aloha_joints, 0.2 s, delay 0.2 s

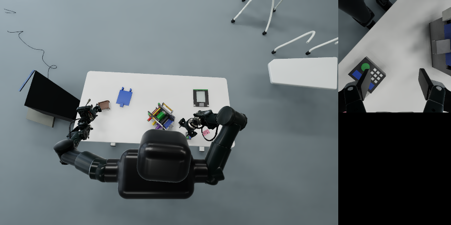R joints 103 -25 -51 100 36 7 -22, 264 -157 105, -9 26 -96, 74 67 11, 72. L joints -27 47 -23 -56 85 7 1, 449 516 74, 75 14 -64, 18 -98 0, 37. Camera 10 -45 1283, 31 0 -95, 2 -100 1
[-0.471, 0.817, -0.404, -0.983, 1.482, 0.124, 0.020, 0.42, 1.793, -0.434, -0.896, 1.739, 0.629, 0.121, -0.382, 0.82]

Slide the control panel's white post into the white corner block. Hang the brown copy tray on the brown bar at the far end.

[-0.471, 0.816, -0.405, -0.982, 1.481, 0.124, 0.019, 0.42, 1.754, -0.554, -0.915, 1.815, 0.798, 0.022, -0.328, 0.83]
